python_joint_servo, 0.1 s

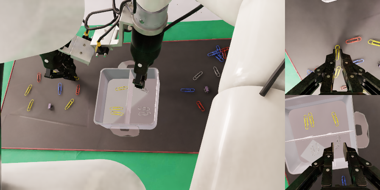R joints 116 -76 -92 62 -83 -72 56, 426 -39 51, 1 24 -97, 98 -19 -4, 19. L joints -119 83 104 -42 83 78 -19, 466 150 15, 0 -1 -100, -96 27 -1, 7. Camera 4 -205 865, 42 18 -89, 5 -98 -17
right.servo_j([2.033, -1.323, -1.605, 1.083, -1.451, -1.256, 0.985])
right.gripper.move(0.019)
left.servo_j([-2.084, 1.456, 1.814, -0.736, 1.441, 1.356, -0.328])
left.gripper.move(0.007)

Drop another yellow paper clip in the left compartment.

right.servo_j([2.093, -1.293, -1.597, 1.131, -1.432, -1.311, 0.961])
right.gripper.move(0.020)
left.servo_j([-2.085, 1.456, 1.814, -0.736, 1.444, 1.349, -0.330])
left.gripper.move(0.000)
